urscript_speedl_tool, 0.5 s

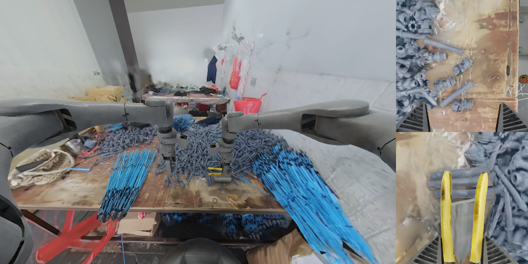R 160 583 485, 0 100 0, -3 0 100, 48. L -139 492 435, 0 100 0, -3 0 -100, 89. Base. Camera 662, 0 52 85, 100 -1 0

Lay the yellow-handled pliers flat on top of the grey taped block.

speedl(in_tool([0.003, -0.005, 0.038, 0.02, 0.01, 0.01]), a=5) # right
rq_move(246) # right
speedl(in_tool([0.000, 0.000, 0.000, 0.00, 0.00, 0.00]), a=5) # left
rq_move(65) # left
set_base([0.000, 0.000, 0.000])
